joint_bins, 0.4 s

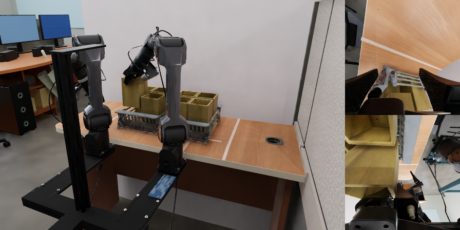R joints 38 92 -80 32 62 118, 240 160 222, -2 59 -81, -100 -1 2, 7. L joints 56 85 -50 -27 65 -53, 209 296 103, 31 -27 -91, 84 53 13, 99. Camera -770 -462 515, 87 35 -36, 37 -93 0

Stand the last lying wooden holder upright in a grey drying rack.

127 129 144 131 114 120 0 128 128 128 128 128 128 254
